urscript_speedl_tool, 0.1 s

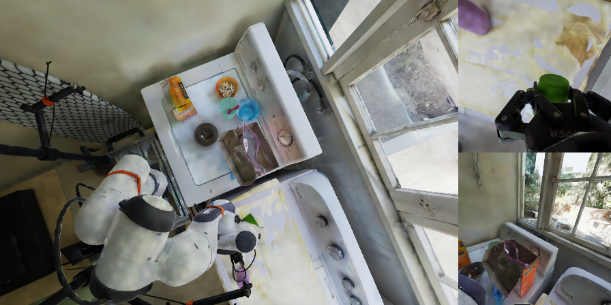R 71 1086 -272, 5 99 -11, -58 12 80, 61. Camera 1171, 0 100 8, 100 0 0

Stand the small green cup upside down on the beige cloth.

speedl(in_tool([0.035, -0.150, -0.012, 0.43, 0.68, -0.78]), a=5)
rq_move(194)
